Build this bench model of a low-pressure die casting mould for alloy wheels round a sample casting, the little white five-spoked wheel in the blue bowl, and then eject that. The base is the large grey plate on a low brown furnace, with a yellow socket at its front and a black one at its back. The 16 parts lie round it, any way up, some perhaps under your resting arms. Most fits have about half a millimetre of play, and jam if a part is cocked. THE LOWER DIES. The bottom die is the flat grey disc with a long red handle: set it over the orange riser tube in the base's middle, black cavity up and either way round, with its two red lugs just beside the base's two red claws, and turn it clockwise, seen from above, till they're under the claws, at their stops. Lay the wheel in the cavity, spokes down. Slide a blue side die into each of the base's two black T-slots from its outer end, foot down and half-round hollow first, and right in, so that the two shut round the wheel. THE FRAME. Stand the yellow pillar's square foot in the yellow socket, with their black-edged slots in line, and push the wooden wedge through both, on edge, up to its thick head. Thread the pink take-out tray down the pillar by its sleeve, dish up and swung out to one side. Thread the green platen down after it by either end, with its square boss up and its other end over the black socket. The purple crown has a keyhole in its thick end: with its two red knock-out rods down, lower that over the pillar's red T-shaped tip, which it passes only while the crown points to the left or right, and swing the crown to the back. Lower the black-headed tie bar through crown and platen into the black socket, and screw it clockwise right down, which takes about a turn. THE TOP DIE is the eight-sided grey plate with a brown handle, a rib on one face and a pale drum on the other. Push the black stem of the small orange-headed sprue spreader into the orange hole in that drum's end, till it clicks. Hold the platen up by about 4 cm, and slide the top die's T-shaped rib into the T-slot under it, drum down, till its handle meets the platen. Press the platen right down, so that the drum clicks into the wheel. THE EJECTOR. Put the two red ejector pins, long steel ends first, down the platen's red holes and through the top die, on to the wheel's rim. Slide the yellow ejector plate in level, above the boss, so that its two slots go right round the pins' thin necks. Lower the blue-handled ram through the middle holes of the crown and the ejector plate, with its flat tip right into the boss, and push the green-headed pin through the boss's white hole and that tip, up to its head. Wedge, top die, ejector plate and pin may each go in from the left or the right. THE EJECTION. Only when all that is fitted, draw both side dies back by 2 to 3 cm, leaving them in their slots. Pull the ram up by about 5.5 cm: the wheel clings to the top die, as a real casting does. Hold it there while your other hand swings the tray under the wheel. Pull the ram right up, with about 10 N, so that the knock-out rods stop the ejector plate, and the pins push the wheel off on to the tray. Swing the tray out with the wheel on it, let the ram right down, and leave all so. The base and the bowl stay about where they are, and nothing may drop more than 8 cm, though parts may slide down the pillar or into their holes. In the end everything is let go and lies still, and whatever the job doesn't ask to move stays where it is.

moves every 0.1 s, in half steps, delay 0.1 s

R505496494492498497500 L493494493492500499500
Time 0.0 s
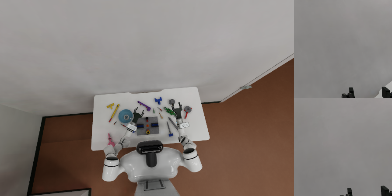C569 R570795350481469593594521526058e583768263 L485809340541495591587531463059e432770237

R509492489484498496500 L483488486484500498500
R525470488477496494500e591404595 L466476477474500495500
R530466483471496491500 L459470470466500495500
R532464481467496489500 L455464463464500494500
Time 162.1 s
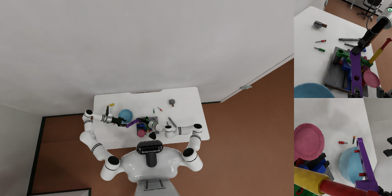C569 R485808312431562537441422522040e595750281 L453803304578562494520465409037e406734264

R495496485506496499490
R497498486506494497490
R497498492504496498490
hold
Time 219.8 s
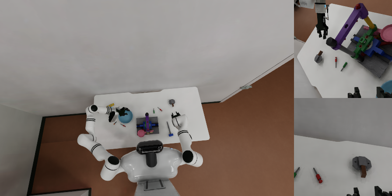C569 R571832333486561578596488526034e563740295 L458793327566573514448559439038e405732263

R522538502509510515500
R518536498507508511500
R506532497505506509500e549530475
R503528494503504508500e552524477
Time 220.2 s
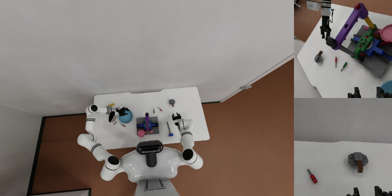C569 R573839334486555582598495520034e574748290 L458793327566573514448559439038e405732263

R512514497504504504500
R508512499
R500514498504502504500
R500516498503502506500e530516479
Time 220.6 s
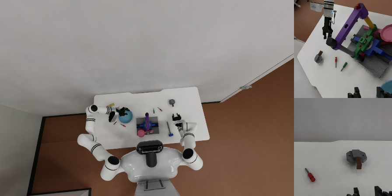C569 R576841335487552584598497517034e580751287 L458793327566573514448559439038e405732263

R501518494501502506500e532514479
R510514499504502504500
R504510498
R496506496
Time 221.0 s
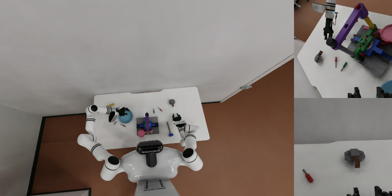C569 R576844335487550586599499516034e583754284 L458793327566573514448559439038e405732263

R494502497
R496502498
R496502498
R496502498
R496502498
hold
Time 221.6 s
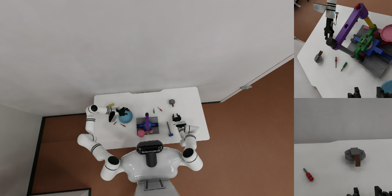C569 R576844335486550586599500516034e583754283 L458793327566573514448559439038e405732263

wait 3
R496498520
R494496538
R492490560
R495488568
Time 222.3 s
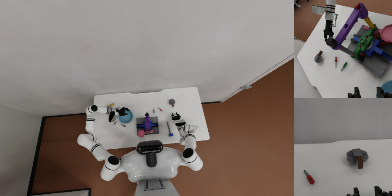C569 R574844340486551585599500517034e583752285 L458793327566573514448559439038e405732263

R493488572e510476517
R494490566e515480512
R502492542
R501498534
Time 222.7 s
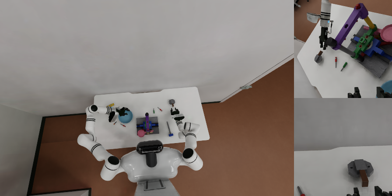C569 R573843352486550585599500516034e583749287 L458793327566573514448559439038e405732263

R497502534
R493500529
R494504522
R496506520
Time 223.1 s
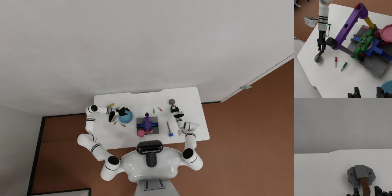C569 R572843358486550585599500517034e582749288 L458793327566573514448559439038e405732263

R496508516
R499508510
R499506508
R499506510
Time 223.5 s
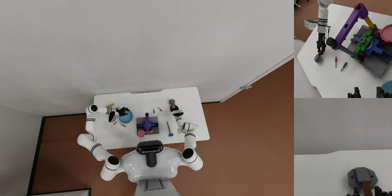C569 R572845361486550586599500516034e581751287 L458793327566573514448559439038e405732263

R497508512
R497508510
R498506502e509504495
Re508500497
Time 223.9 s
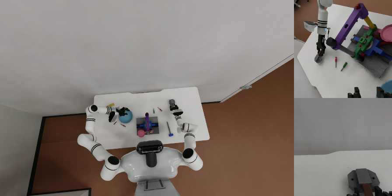C569 R571846363486550586599500516034e580752286 L458793327566573514448559439038e405732263

R506500501
R506498503
R506496503
R506496503
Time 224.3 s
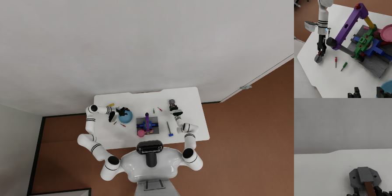C569 R571846362486550585599500517034e581752286 L458793327566573514448559439038e405732263

R502498502
hold
hold
R500500502500502500466
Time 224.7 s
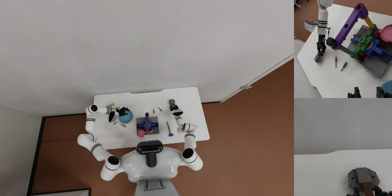C569 R571846362486550585599500516034e581752286 L458793327566573514448559439038e405732263

R500500500500502500466
R496500498500500500479
R498502498500500500487
R498502500500500500487
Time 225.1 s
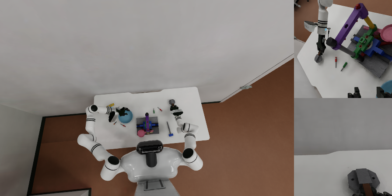C569 R571846363487550586599500516014e581752286 L458793327566573514448559439038e405732263

R500502500500500500487
hold
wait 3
R500482498 L490506495496494502500
R500462498 L483510490489488505500
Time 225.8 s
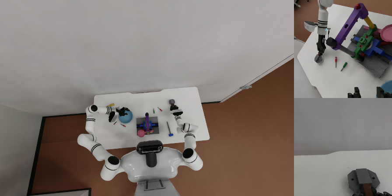C569 R571846362486550586599500516014e581751287 L458793327566573514448559438038e405732262

R495434506500500502490 L468520483483482508500
R489418511 L462524480481476508500
R492440515 L473518487487484507500
R481450508500498504490e516454518 L477512490489488505500
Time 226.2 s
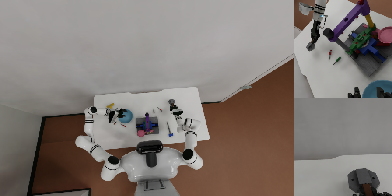C569 R569835361485551585599501516014e583739294 L452797323560578514455548424038e402732259

R464446494495496506490e516442520 L475514488487484507500
R458434498497496506490 L469518485485482509500
R458434500497496508490 L472518483485482507500
R456434500497496508490 L471518485487480507500
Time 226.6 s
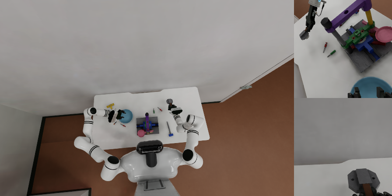C569 R560826357480555581598507519014e584728297 L448800321555582513464538415038e401731257

R456434498497496506490 L469520485487480507500
R474456503e508464505 L481512490491488505500
R474456503500498504490e512464501 L481510490491488505500
R467450491495498508490 L475514488489484505500
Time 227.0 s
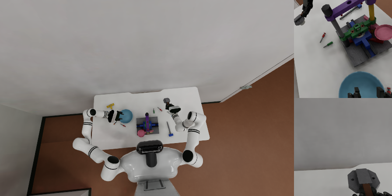C569 R553817356476557579597511521014e583718300 L443803319551585513473530408038e399730255

R454438494497496508490 L467518485487480507500
R474456503 L481512490491488505500
R470460499497498506490 L483512490493488505500e499508490
R459454488493498507490 L475516488491482507500e497508488
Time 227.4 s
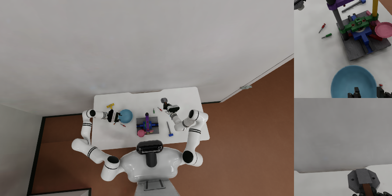C569 R545809353472559576596516523014e583710300 L438806317546588513483522404038e398730254

R447440489495496510490 L475518484489480507500
R470460497497498506490e505464494 L485510490494488503500
R470462497495496506490e505464494 L481510490494488503495
R461458486493496507490 L475514486489482505495
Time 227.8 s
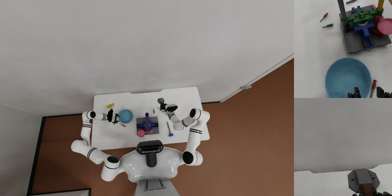C569 R537802350467562571594522524014e582701299 L435808314542590512494516401037e397731252

R445446487493494509490 L470518483489478509500
R467464493495498506490 L481512490493488505500
R469464493495498506490 L481510490493488505500
R456460482491496509490 L475514488491480507500
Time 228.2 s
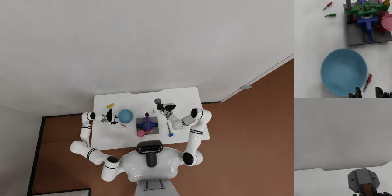C569 R529795346462564567593528525014e580693298 L430811312536592511506509401034e396730250

R441450482491494511490 L471518485491480507500
R467466493495496508490e473460489 L481512488496488504500
R465468489495496508490e469460487 L481510490495486506500
R446464475491492507490 L475514488493480507500
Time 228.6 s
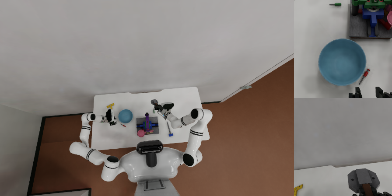C569 R521788342456566561590536526014e578685295 L426813310531594511519505402034e396730248

R434458471489492511490 L472518483491480507500
R465470489495496508490 L481512488494488503500
R465474485493496507490e479470484 L481510490495486506500
R453472471487494511490e476464482 L475514488493480507500
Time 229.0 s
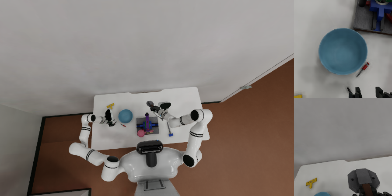C569 R512784337450568554587544524014e575678292 L422816307526596510531501405034e395730247

R433464465489488511490 L472518483493480507500
R461474484493494507490 L481510490495486506500e501510492
R464480482491496507490 L481512488495486506500e501510490
R453482471485494511490e493490493 L481514488495480506500
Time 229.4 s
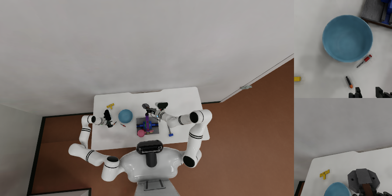C569 R502779330443569545582551525014e572674290 L417819305521597509543499410034e395730245

R440480460483492514490 L474518483493478507500
R464486478493492507490 L483512488496488504500
R470502475489494507490 L481512490497486506495
R459510464481494510490 L473516485495476508495
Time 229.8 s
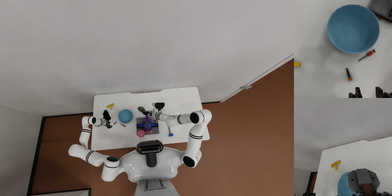C569 R493778323436569534577559523014e573676290 L413821303516598508555498416032e395731244

R458514458481492512490 L472516483495478508500
R471526463483492510490 L475516486497480508500
R481534468483494506490e514546523 L479514488497484506500
R485532472485496505490e508542519 L483512488498488504500
